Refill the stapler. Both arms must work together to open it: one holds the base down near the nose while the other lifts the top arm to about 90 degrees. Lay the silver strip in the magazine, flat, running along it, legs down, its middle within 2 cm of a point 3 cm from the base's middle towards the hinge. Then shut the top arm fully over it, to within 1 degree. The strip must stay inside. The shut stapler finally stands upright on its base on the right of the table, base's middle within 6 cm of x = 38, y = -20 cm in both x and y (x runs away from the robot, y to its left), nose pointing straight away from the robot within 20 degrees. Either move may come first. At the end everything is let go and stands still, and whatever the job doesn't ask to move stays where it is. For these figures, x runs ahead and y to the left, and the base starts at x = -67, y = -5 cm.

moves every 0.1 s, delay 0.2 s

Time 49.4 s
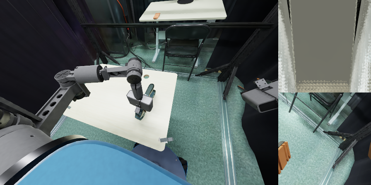C556 R619608322514548587586450514068 L484642310498600498412499547049 E527560

L507498482500494499490
L506499484500495500490
L505499486501496500490
L504498489501496499490
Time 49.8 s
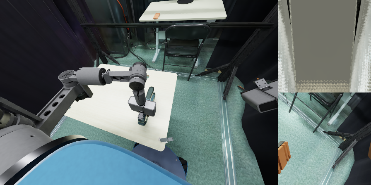C556 R619608322514548587586450514068 L488641302499600498407499536049 E527560

L503499491500497499490
L502499494
L501500496500499500490
hold
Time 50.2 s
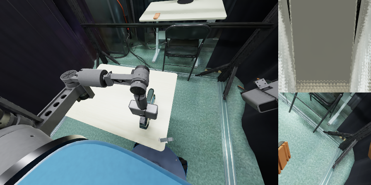C556 R619608322514548587586450514068 L490640296499600499405500531049 E527560

hold
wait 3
L500505500
L500511500
L500514500
